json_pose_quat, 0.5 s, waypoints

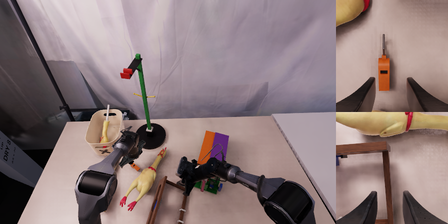R 278 -3 101, 15 57 -81, 94 -35 -7, 28. L 405 228 81, 13 10 -99, 78 -63 4, 37. Camera -63 51 894, 70 -1 -71, -3 -100 -2
{"right": {"position": [0.278, -0.003, 0.101], "rotation": [0.201, -0.786, -0.535, -0.233], "gripper": 0.028}, "left": {"position": [0.405, 0.228, 0.081], "rotation": [0.014, -0.898, -0.432, -0.080], "gripper": 0.037}}

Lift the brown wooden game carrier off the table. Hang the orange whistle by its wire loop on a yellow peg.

{"right": {"position": [0.271, -0.009, 0.091], "rotation": [0.175, -0.771, -0.565, -0.235]}, "left": {"position": [0.402, 0.231, 0.077], "rotation": [0.030, -0.898, -0.433, -0.071], "gripper": 0.036}}
